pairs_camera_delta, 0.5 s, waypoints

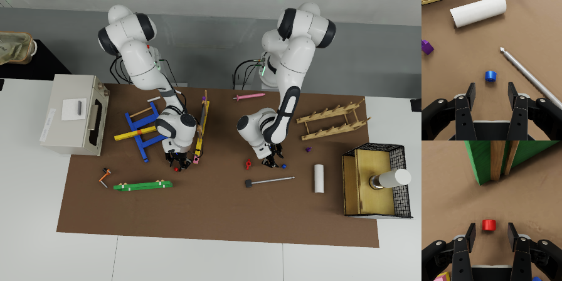R -176 135 1443, -23 66 72, -89 -43 12, 51. L 343 105 1424, 61 54 58, -51 83 -23, 51. Camera 1449, 0 -27 -96

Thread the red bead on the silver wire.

R: position x=+4 y=+13 z=+14 rotation rx=-0.4 ry=+0.4 rz=+0.2 grip=-1 | L: position x=+0 y=+0 z=+0 rotation rx=+0.1 ry=+0.1 rz=+0.0 grip=-1
